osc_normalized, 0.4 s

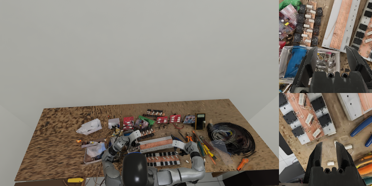R 199 -326 68, 8 25 -97, 92 -39 -2, 26. L 281 2 137, 27 -60 -76, -91 -41 0, 54. Camera -129 -13 1134, 68 -2 -74, -5 -100 -2

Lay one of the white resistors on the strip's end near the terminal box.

[-0.190, -0.164, -0.032, 0.044, -0.023, -0.236, 0.37, 0.018, 0.207, 0.052, -0.070, -0.040, 0.078, -0.31]
